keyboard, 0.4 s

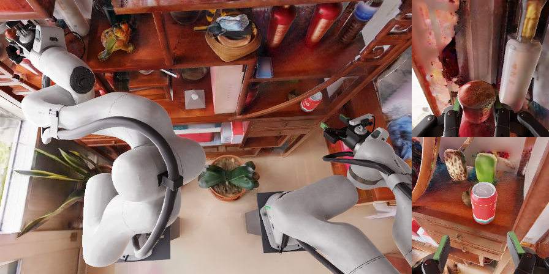R 503 984 407, -35 48 81, 92 1 39, 83. L -591 640 551, -79 19 59, 60 -1 80, 43. Camera 1122, -1 95 32, 100 1 0

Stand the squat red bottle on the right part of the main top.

R> d1 f1 x1 L> d1 f1 x40
